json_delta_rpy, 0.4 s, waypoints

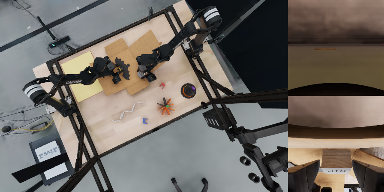R 16 -69 21, -5 64 -77, -100 -8 0, 55. L 113 44 24, 5 -77 -64, 100 7 0, 41. Camera -201 4 871, 8 -3 -100, -43 -90 -1

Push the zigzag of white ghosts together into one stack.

{"right": {"position": {"x": -15.7, "y": -11.7, "z": 66.3}, "rotation": {"roll": -1.9, "pitch": 0.4, "yaw": -3.1}, "grip": 0.70}, "left": {"position": {"x": -19.4, "y": 34.5, "z": 68.4}, "rotation": {"roll": 2.8, "pitch": 0.9, "yaw": -4.2}, "grip": 0.53}}
